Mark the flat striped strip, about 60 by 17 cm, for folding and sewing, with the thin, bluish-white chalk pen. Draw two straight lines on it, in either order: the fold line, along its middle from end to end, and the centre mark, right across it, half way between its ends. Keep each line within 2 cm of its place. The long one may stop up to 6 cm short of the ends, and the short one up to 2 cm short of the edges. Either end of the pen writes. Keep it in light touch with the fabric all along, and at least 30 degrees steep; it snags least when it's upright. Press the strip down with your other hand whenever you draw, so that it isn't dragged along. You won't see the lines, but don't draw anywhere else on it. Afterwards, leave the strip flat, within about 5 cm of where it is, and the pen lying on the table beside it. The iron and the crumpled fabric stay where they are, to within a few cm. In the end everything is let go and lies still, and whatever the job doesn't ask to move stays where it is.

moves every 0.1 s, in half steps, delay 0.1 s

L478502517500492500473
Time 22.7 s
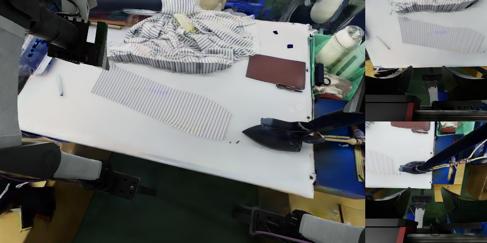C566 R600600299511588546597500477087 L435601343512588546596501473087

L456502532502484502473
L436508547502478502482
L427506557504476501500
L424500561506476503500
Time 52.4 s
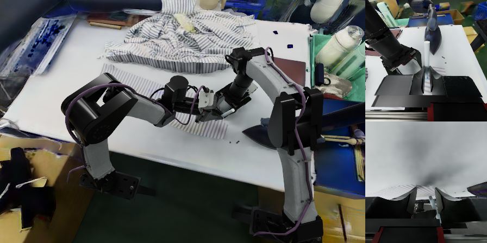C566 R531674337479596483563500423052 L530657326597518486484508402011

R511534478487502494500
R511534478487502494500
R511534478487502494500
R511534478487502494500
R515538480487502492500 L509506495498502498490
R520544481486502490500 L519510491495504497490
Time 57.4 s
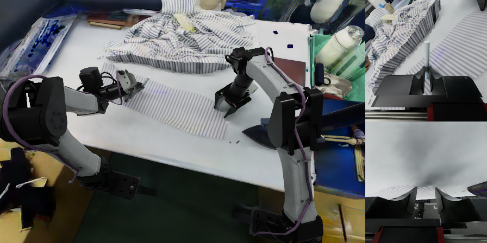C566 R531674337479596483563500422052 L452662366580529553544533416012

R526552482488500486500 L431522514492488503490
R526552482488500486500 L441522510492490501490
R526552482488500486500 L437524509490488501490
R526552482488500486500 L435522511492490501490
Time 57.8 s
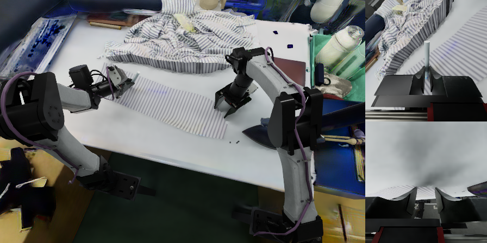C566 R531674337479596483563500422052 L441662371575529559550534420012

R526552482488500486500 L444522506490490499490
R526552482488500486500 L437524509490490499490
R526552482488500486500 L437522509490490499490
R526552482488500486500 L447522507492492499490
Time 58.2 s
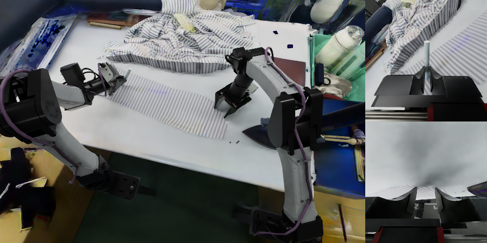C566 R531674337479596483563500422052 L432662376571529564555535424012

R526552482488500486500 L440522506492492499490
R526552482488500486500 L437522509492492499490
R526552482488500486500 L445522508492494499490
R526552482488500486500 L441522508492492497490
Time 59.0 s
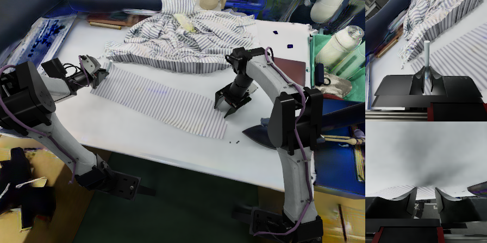C566 R531674337479596483563500422052 L411662386563529572562536431012

R526552482488500486500 L448524505492494497490
R526552482488500486500 L448522503492494497490
R526552482488500486500 L471496498495500497490
R526552482488500486500 L492468497501506496490
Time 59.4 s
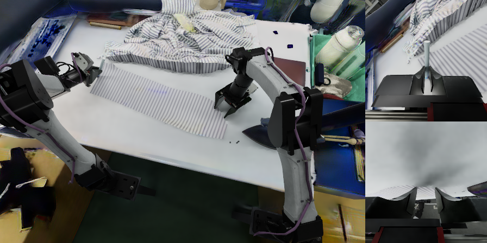C566 R531674337479596483563500422052 L403663389560530574565536433011

R517542479488500489500 L504448497494506501490
R509532479487500494500 L508434497487506506490
R506514487494498497500 L500418488476504513490
R503496495500498498500 L489408477467502523490
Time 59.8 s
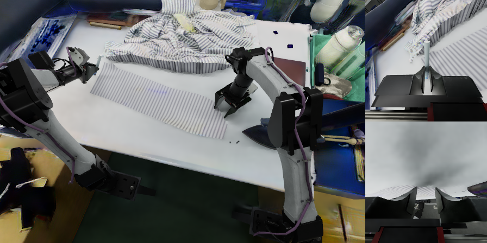C566 R531674337479596483563500422052 L400659391560534573565533431011

R503486495 L474426457459500526490
R503474494 L461456437451500525490
R505466493 L450496416446500522490
R505456493502498498500 L443518407444500520490
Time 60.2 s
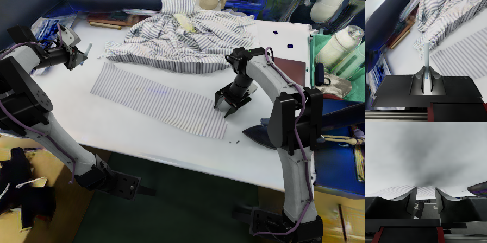C566 R531674337479596483563500422052 L394645393553551568561533428011

R505456493 L449536412451500513490
R509442491506498497500 L448552414449500511490
R509426489510498497500 L448548416449502511490
R511422488510498497500 L454532430457502510490
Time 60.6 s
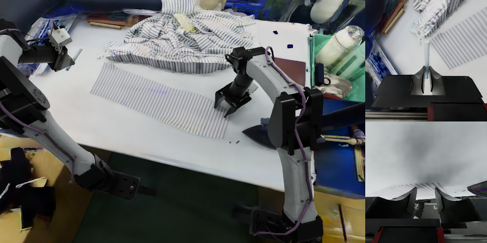C566 R531673337479596483563500422052 L383646386544568558560526424011

R510412486512498496500 L449530426457502512490
R512412484514498496500 L447532421453500513490
R511426480510498497500 L460530431461502509490
R513424480510498497500 L464546430455500510490
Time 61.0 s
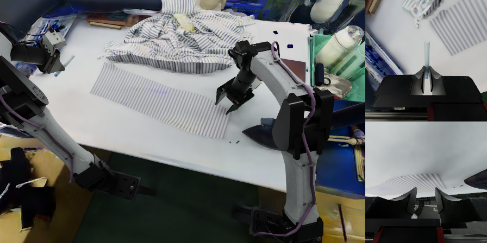C566 R532666337479597489563504422052 L372649381535581548560520422011

R512422482512498496500 L468558432451500513490
R513416478514498496500 L474578441448500517490
R515414476514498496500 L486590445448500517490
R513424478512498496500 L497574452455500512490
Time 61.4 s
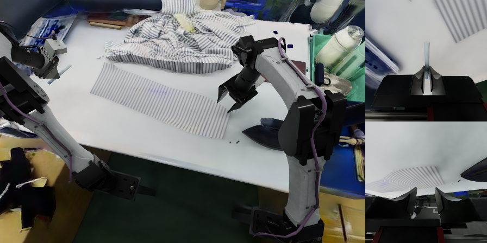C566 R532659336480598493563508423052 L365657376526591533560512421011

R513428478512498496500 L507564463461500509490
R515434474509498495500 L510556468467498507490
R513438474509498495500 L508546469471498506490
R513436476512498496500 L508536473478498503490
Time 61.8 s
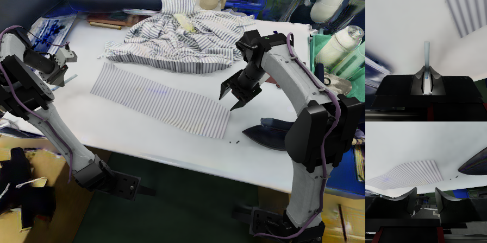C566 R533653335480598498563511423052 L364667373519597518559504419011

R513438474510500497500 L507526475484498500490
R513442476510500497500 L507522477490498497490
R511444480510498497500 L509526477489498495490
R509452481508498497500 L513526476489500493490
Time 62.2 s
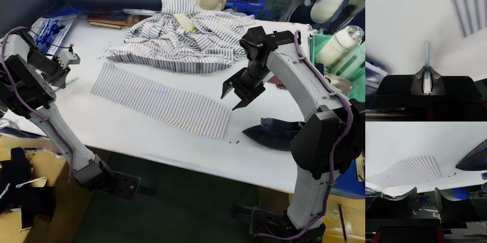C566 R534648333480598501563514423052 L364669373515598516560503420011

R509454481508498497500 L514528472487500494490
R511454478508500497500 L516530471487500492490
R511452478510500497500 L516534470487500492490
R511450480510500497500 L516532470487500492490
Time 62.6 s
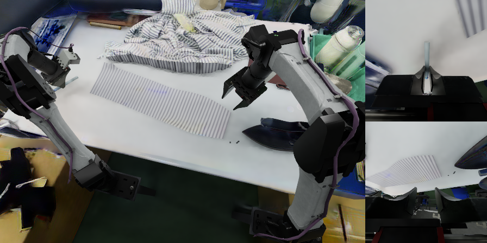C566 R534646332480598503563515424052 L363669374515598516560505420011

R508456485510498497500 L518532469487500492490
R507462489508498497500 L518528469487500492490
R507468489506498497500 L518526469487500492490
R509470489506500497500 L516524470487500492490
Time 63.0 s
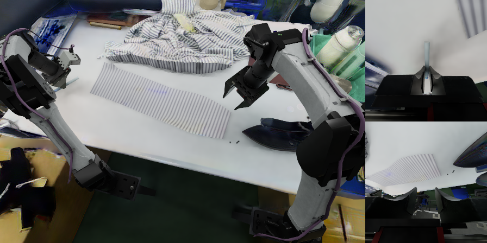C566 R535644332481598504563516424052 L363670374515598516560504420011

R509468489 L516524470487500492490
R507468489 L515520474487500492490
R507472489 L513514478489500493490
R505480489 L510508482491500495490
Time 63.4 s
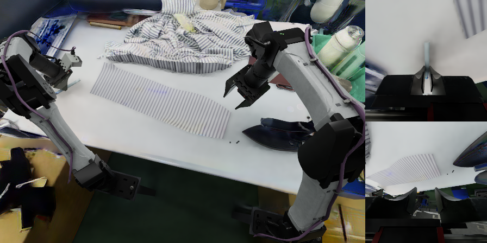C566 R535642332481598507563517424052 L364673372516598513560501420011

R505492489 L506500487
R503504492 L505498491
R501506494 L503498495
R500506498
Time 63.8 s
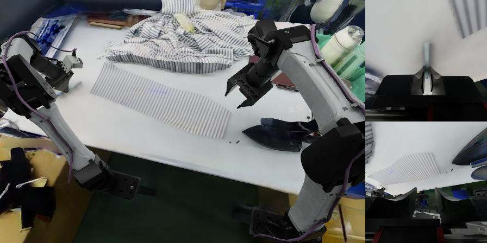C566 R536640331482598508563518424052 L365673370518598510560498420011

R500504500
hold
R498504500
R498504502
hold
R500504502
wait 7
L498498500502500500540
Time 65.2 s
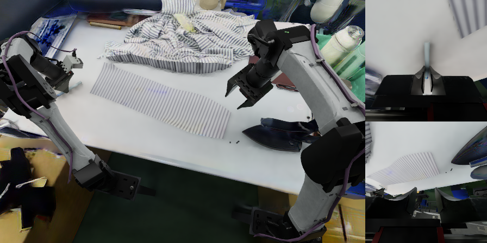C566 R536640330482598507563517424052 L365673370518598510560497420011

L498498502502500500540
L500498502502500500540
L500500502502500500539
L500498502502500500534
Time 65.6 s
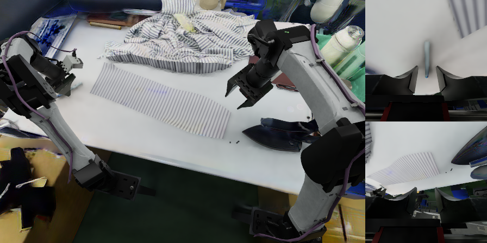C566 R536640330482598507563517424052 L365673370518598510560497420061

L500498502502500500518
L501498504
L501498504
L499498504
L499474504
L499452504
L502410500511500507500
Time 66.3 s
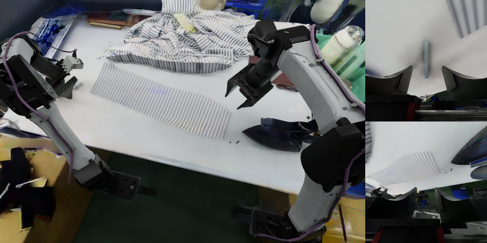C566 R536640330482598507563517424052 L366674369519598509560496420087

L506370497518500512500
L512338484527500516500
L518318473531500518500
L520342469527500516500
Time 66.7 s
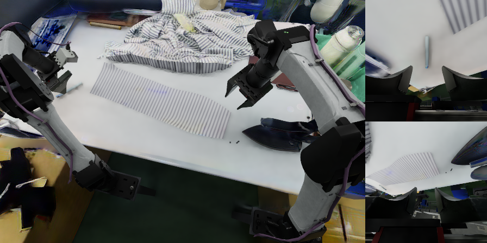C566 R536640330482598507563517424052 L366659369514598517560506420087

L518376473522500515500
L515434480511500507500
L510472484
L503488494
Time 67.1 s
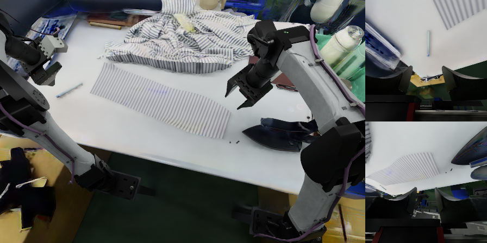C566 R536640330482598507563517424052 L368640366506596529559519421087

L503488495
L503486495
L503486495
L504488497
L502488498
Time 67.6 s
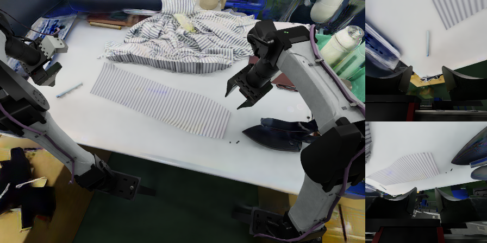C566 R536640330482598507563517424052 L368641365507596528559519421087

L502486498
L502488498
L502492500
L500496502
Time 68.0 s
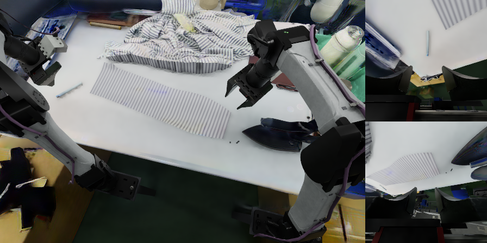C566 R536640330482598507563517424052 L369639365506596529559520422087

hold
hold
hold
hold
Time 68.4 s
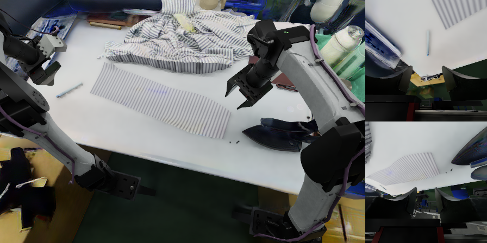C566 R536640330482598507563517424052 L369639365506596529559520422087

hold
hold
hold
hold
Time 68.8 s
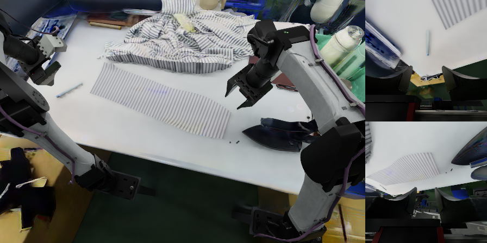C566 R536640330482598507563517424052 L369639365506596529559520422087

hold
hold
hold
hold
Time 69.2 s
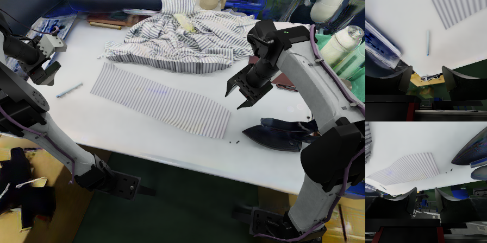C566 R536640330482598507563517424052 L369639365506596529559520422087

done
